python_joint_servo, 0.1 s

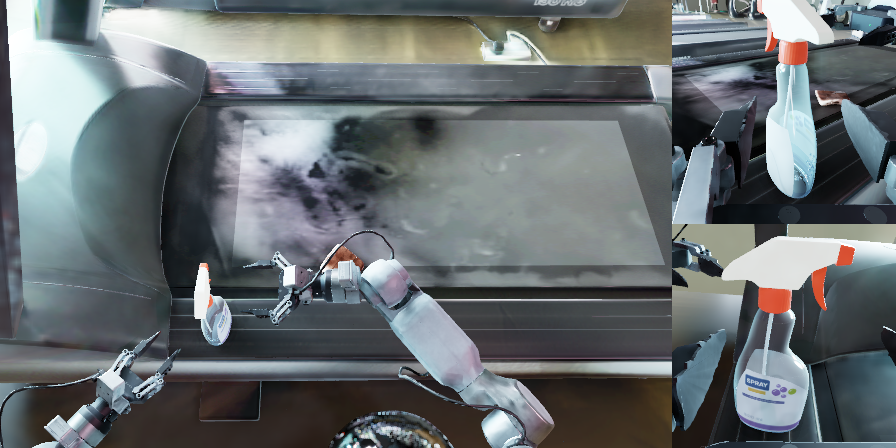R joints -22 76 -16 80 24 -8 -50, 478 225 213, 2 99 -14, 100 -1 8, 92. L joints 108 -44 -62 -98 -56 -19 53, 369 375 191, 79 -61 -6, -61 -79 0, 54. Camera 50 56 1280, 48 -2 -88, -1 -100 2
right.servo_j([-0.383, 1.328, -0.274, 1.392, 0.421, -0.142, -0.877])
right.gripper.move(0.092)
left.servo_j([1.891, -0.764, -1.076, -1.715, -0.981, -0.326, 0.917])
left.gripper.move(0.054)

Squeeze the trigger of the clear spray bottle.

right.servo_j([-0.382, 1.326, -0.275, 1.393, 0.421, -0.143, -0.875])
left.servo_j([1.892, -0.766, -1.076, -1.710, -0.982, -0.325, 0.917])
left.gripper.move(0.055)
